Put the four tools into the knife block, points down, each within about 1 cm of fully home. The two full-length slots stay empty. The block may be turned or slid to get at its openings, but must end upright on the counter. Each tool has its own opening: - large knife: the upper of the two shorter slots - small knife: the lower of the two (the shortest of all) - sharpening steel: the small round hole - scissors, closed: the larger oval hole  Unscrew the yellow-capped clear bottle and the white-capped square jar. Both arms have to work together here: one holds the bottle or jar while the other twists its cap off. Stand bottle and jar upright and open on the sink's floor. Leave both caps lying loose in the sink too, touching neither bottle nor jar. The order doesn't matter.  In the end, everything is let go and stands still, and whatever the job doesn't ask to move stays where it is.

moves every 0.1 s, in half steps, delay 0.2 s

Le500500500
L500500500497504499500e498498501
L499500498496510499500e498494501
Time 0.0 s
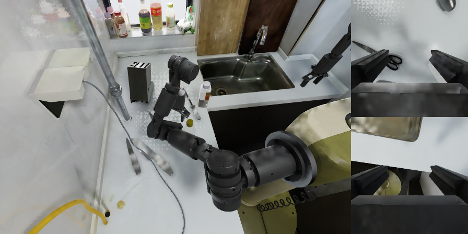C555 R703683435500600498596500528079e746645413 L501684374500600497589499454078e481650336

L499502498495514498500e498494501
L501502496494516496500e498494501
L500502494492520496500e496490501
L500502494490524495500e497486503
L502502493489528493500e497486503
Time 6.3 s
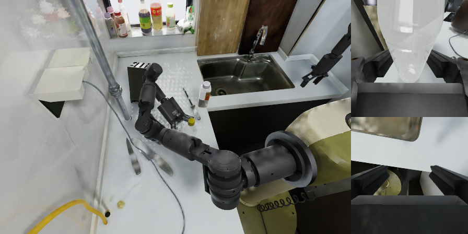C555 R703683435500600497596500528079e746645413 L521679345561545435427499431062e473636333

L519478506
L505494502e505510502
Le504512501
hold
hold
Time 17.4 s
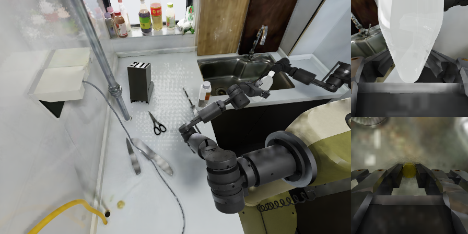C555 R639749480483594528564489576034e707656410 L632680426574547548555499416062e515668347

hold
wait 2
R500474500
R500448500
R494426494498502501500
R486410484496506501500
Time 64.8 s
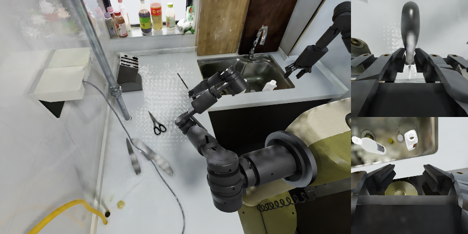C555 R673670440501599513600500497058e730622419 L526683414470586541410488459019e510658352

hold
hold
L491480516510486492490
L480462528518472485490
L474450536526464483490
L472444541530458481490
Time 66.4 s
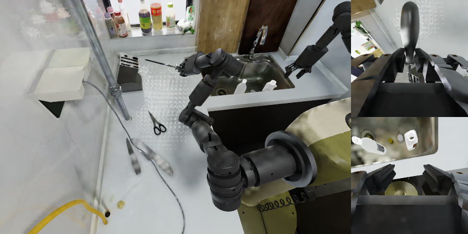C555 R673670440501599513600500497058e730622419 L507649436464566566476561425019e514653355

L464438523535470473490e494492502
L463438521538470474490
L462442517537470472490
L462442517537472472490
L461442516539472472490
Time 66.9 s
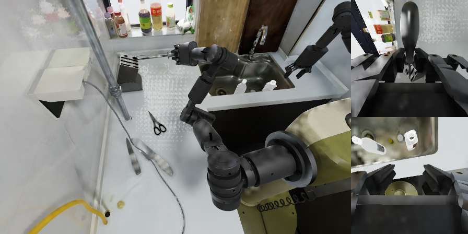C555 R673670440501599513600500497058e730622419 L497632442458552574516585450019e516651356

L460446514539472472490e494496500
L458448512537474472490e489496498
L457450510537476472490
L457454510539476472490
L455458509538476470490
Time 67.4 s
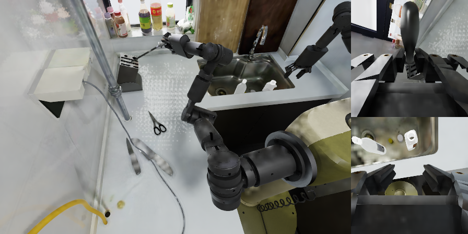C555 R673670440501599513600500497058e730622419 L486617446450536578549587491019e517651356

L454462507540476469490e490500497
L453464505540478469490e482500496
L450468502538480470490
L452474502538480470490
L450478513533482474490
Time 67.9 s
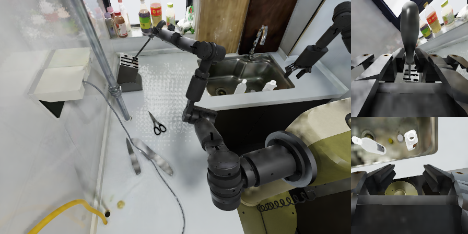C555 R673670440501599513600500497058e730622419 L473607448441523577570563535019e517651356

L449478524528484478490e479484501
L457480536515492488490e463472502
L464484544
L481490525
L498496505
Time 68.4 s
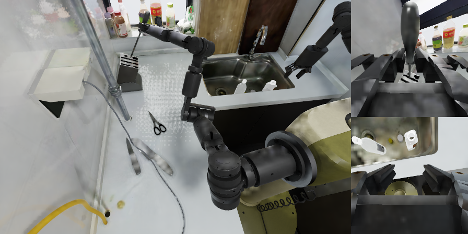C555 R673670440501599513600500497058e730622419 L461601454435517574573538556019e515649356

hold
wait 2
L488498508499498498490
L478498516
L477498519
L476498517497498499490
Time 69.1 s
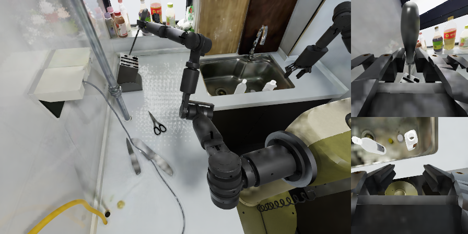C555 R673670440501599513600500497058e730622419 L458600458435518574574538556019e513645357

L481502513
L484506510e482492496
L486512507e481500494
L489516504
L491516503
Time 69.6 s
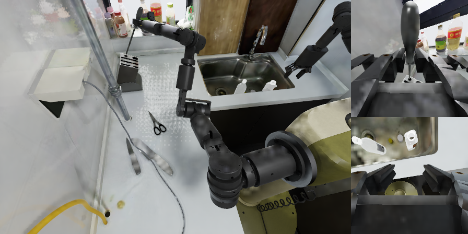C555 R673670440501599513600500497058e730622419 L453601461434519573573537557019e510642357

L489516504
L494516500
L496516495
L499508496
hold
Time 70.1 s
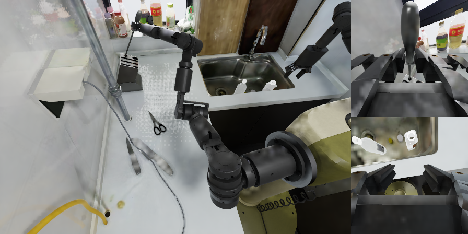C555 R673670440501599513600500497058e730622419 L451605462434519573573538556019e509644356

hold
hold
L487510511494496494490
L474518522488494489490
L468520524486494490490
L468524524486494490490
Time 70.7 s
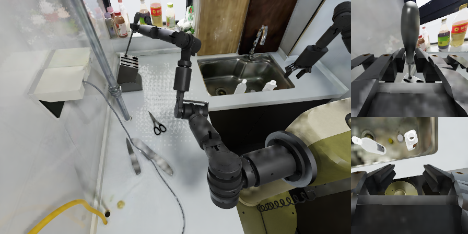C555 R673670440501599513600500497058e730622419 L448607463433523571573538557019e508642356

L470540510492496494490
L470556500
L472566497
L473568495
L473564495
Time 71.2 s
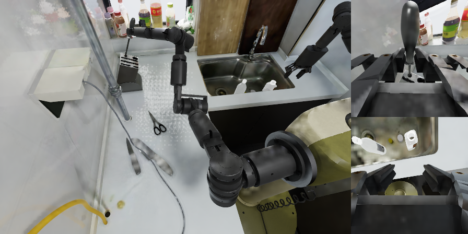C555 R673670440501599513600500497058e730622419 L440618466433532566574538556019e507637357

L473562495
L475558496
L475558496e480532477
L477554495e480528479
L479550494
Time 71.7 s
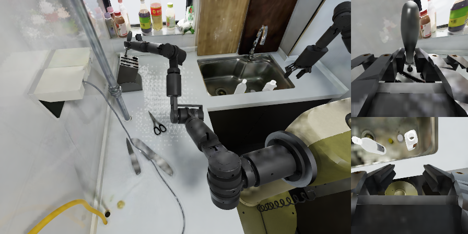C555 R673670440501599513600500497058e730622419 L433634465433532566574537557019e504648352

L489528498
L497508499
hold
hold
hold
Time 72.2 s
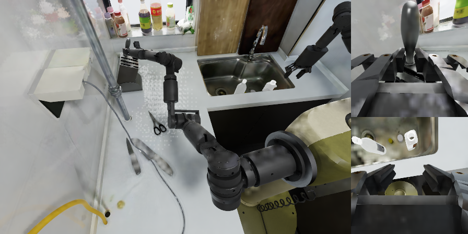C555 R673670440501599513600500497058e730622419 L429642464433533566574537557019e501652349

hold
L500500500499500498514
L500500500499500498510
L500500500500500500509
hold
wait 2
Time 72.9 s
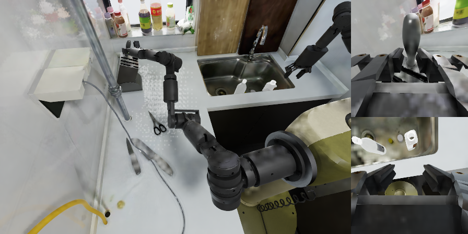C555 R673670440501599513600500497058e730622419 L429642464433533566574537557026e501652349

hold
L516492484
L531484468
L536488456507492489500
L534500444510484480500
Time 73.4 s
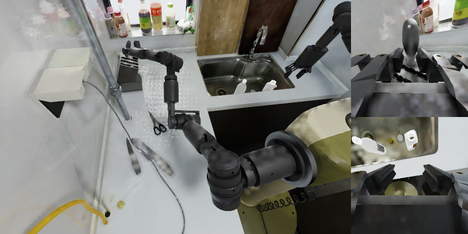C555 R673670440501599513600500497058e730622419 L431640462433532566574537557026e502653349

L522510442515476470500
L510520444521468461500
L510522442521466461500
L512522441521466463500
L512522441521466463500
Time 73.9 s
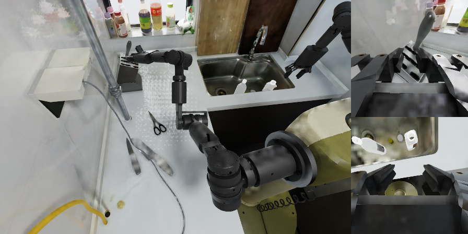C555 R673670440501599513600500497058e730622419 L437642447429542556565510575026e510657351

L511524439521464463500e513490508
L513526439521464463500e506490506
L515528440520464466500
L513526439520462466500
L515526438520462466500
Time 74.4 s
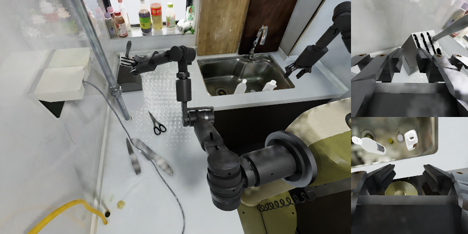C555 R673670440501599513600500497058e730622419 L440649430430557542533473591026e516655354

L517526437520460466500e497492503
L519526438521460468500e487494500
L519528438519460468500
L520528440519460468500
L522528440519458468500
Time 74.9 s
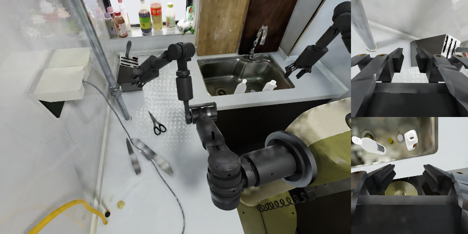C555 R673670440501599513600500497058e730622419 L445656413437572529485452586026e519652355

L524528439517458469500e489498498
L527526442517458471500e482502496
L525528443517456471500
L529528443516456471500
L532528445516456471500
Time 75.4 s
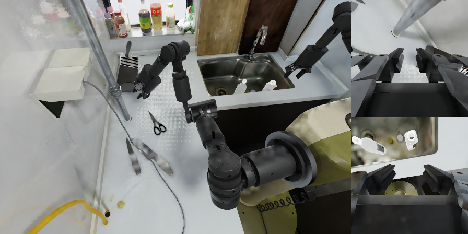C555 R673670440501599513600500497058e730622419 L451664396451585520438450561026e519651356

L534528446516456471500e495504498
L535528448516454471500e492506496
L538528449514454474500
L541528452514454474500
L546528455512452475500
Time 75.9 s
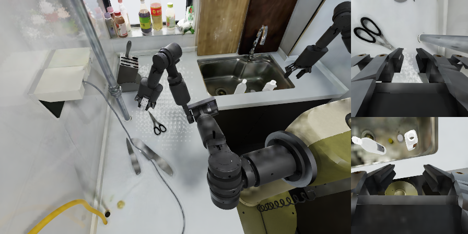C555 R673670440501599513600500497058e730622419 L460672381468593516408465519026e521651356

L551528457512452475500
L554526460511452475500
L556526460511450477500
L553524465510456480500
L548522469509462482500
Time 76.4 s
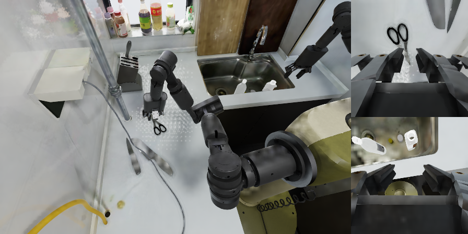C555 R673670440501599513600500497058e730622419 L473679369483597516405488471026e527651356

L526512485505480490500
L506502498
L500500500
hold
hold
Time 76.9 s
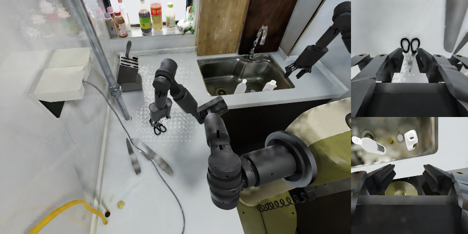C555 R673670440501599513600500497058e730622419 L481682364490598518413500450026e532653356

L497522503
L496544506
L496554506
L496558506
L498546505
L499534504
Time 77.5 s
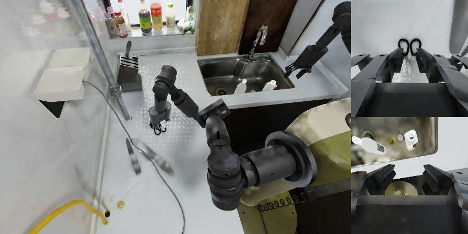C555 R673670440501599513600500497058e730622419 L480691365490598518413500450026e535657354

L499532503
L499532503
L500518500
L500504500
hold
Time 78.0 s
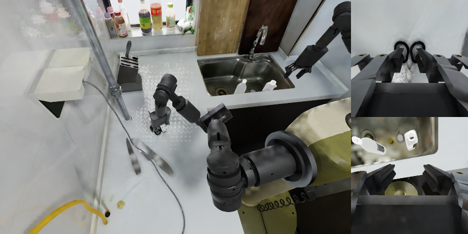C555 R673670440501599513600500497058e730622419 L479700366490598518413500450026e539663351

hold
L500500500500500500474
L500500500500500500474
L500500500500500500485
L500500500500500500485
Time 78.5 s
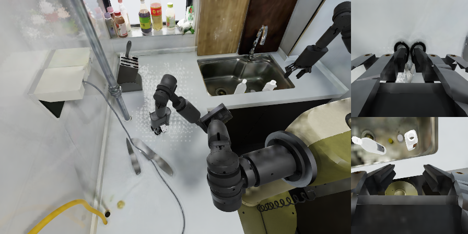C555 R673670440501599513600500497058e730622419 L480701366490598518413500450016e539663351

L500500500500500500485
L500480500
L500460500
L500442500
L500432500
L500440500
L498452501
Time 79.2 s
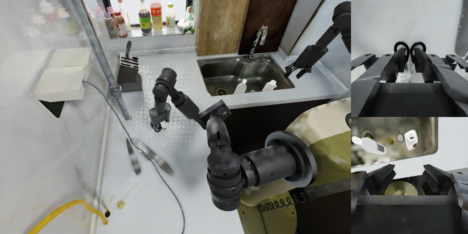C555 R673670440501599513600500497058e730622419 L480692367490598519413501450016e536658354

L498474501
L500492500
hold
hold
hold
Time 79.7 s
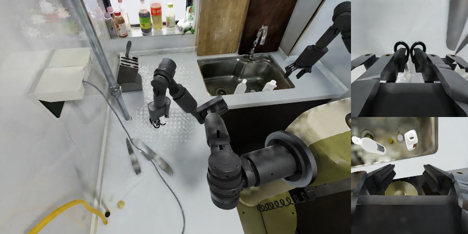C555 R673670440501599513600500497058e730622419 L480683367490598519413501450016e532652356

L483490512497516510490
L467480526494532519490
L459474535492538526490
L457470540491544529490
L457470542491546529490
L457468542491544529490
L462466543489542529490
